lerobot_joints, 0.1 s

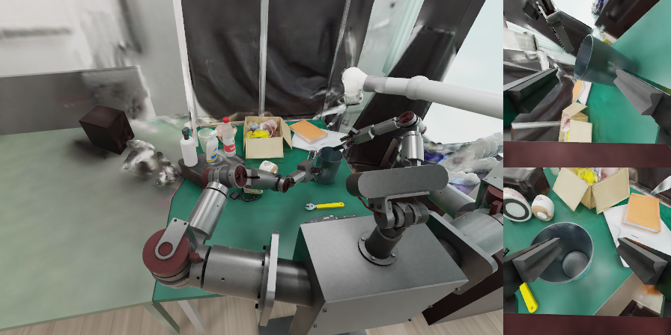R joints 162 -72 -52 -42 13 91 -62, 686 -296 208, 49 51 -71, 72 -69 0, 81. L joints -10 99 59 -56 18 23 -97, 576 -165 197, 64 -70 -33, -47 -1 -88, 82. Camera -253 277 1004, 72 -9 -69, -13 -99 -1
{"right_j1.pos": 162.0, "right_j2.pos": -71.8, "right_j3.pos": -52.2, "right_j4.pos": -41.8, "right_j5.pos": 13.0, "right_j6.pos": 91.1, "right_j7.pos": -61.8, "right_grip.pos": 98, "left_j1.pos": -10.4, "left_j2.pos": 99.5, "left_j3.pos": 59.4, "left_j4.pos": -56.3, "left_j5.pos": 17.8, "left_j6.pos": 23.1, "left_j7.pos": -97.4, "left_grip.pos": 99}

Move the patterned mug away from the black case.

{"right_j1.pos": 161.9, "right_j2.pos": -72.0, "right_j3.pos": -52.3, "right_j4.pos": -41.8, "right_j5.pos": 13.0, "right_j6.pos": 91.1, "right_j7.pos": -61.7, "right_grip.pos": 100, "left_j1.pos": -9.7, "left_j2.pos": 96.9, "left_j3.pos": 60.3, "left_j4.pos": -56.9, "left_j5.pos": 20.7, "left_j6.pos": 26.4, "left_j7.pos": -98.7, "left_grip.pos": 100}
